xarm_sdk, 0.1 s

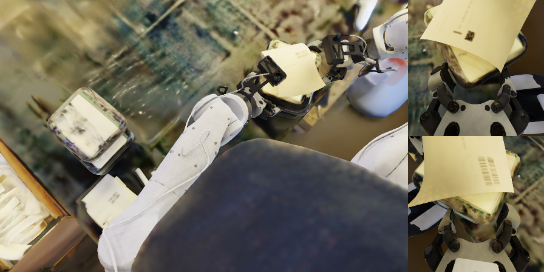R 239 -500 119, 52 61 -60, 78 -63 3, 100. L 273 -362 120, -9 -78 -63, -99 12 -1, 104. Camera 175 -6 979, 16 -17 -97, -72 -69 0
right.set_servo_cartesian([238.5, -500.0, 119.1, 176.7, -52.8, 53.6])
right.set_gripper_position(702)
left.set_servo_cartesian([273.3, -362.2, 120.3, -179.1, -51.3, -97.4])
left.set_gripper_position(735)

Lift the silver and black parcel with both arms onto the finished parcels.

right.set_servo_cartesian([236.5, -497.7, 120.6, 178.1, -54.2, 53.1])
right.set_gripper_position(801)
left.set_servo_cartesian([271.6, -361.1, 123.9, -179.3, -52.8, -97.8])
left.set_gripper_position(828)
